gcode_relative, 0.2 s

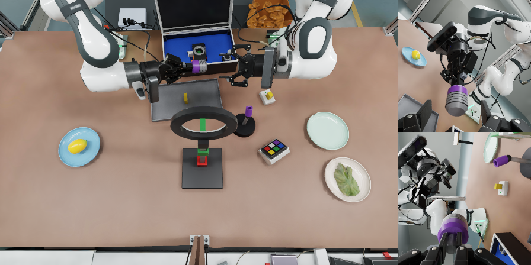R 351 -28 335, -29 93 -21, 13 -18 -97, 17. L 368 89 364, -13 -98 -15, -72 -1 69, 72. Camera 820 19 943, -33 -1 -94, 0 100 -1

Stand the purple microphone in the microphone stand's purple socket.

T1 G91 G1 X4.9 Y1.9 Z3.2 A0.4 B2.0 C-1.7 S0.0
T2 G91 G1 X0.0 Y0.0 Z0.0 A0.0 B0.0 C0.0 S72.3
